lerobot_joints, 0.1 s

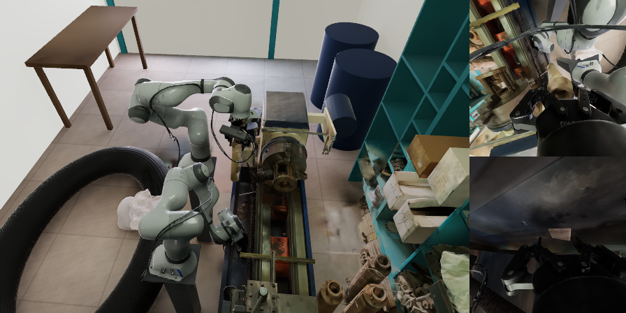R joints 98 93 -32 -111 -25 174 143, 347 -91 22, 58 -42 -70, 46 88 -14, 77. L joints 12 -61 -31 -147 -26 86 -74, 224 149 692, -7 2 -100, -94 33 7, 61. Camera 303 -902 1706, -6 69 -72, 100 9 0
{"right_j1.pos": 98.1, "right_j2.pos": 93.2, "right_j3.pos": -32.0, "right_j4.pos": -111.5, "right_j5.pos": -25.4, "right_j6.pos": 173.7, "right_j7.pos": 142.9, "right_grip.pos": 88, "left_j1.pos": 12.1, "left_j2.pos": -60.9, "left_j3.pos": -31.0, "left_j4.pos": -147.1, "left_j5.pos": -26.0, "left_j6.pos": 86.3, "left_j7.pos": -73.9, "left_grip.pos": 70}

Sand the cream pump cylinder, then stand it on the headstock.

{"right_j1.pos": 97.9, "right_j2.pos": 94.1, "right_j3.pos": -31.7, "right_j4.pos": -110.3, "right_j5.pos": -25.3, "right_j6.pos": 173.3, "right_j7.pos": 143.1, "right_grip.pos": 88, "left_j1.pos": 12.1, "left_j2.pos": -60.9, "left_j3.pos": -31.0, "left_j4.pos": -147.1, "left_j5.pos": -26.0, "left_j6.pos": 86.3, "left_j7.pos": -73.9, "left_grip.pos": 25}
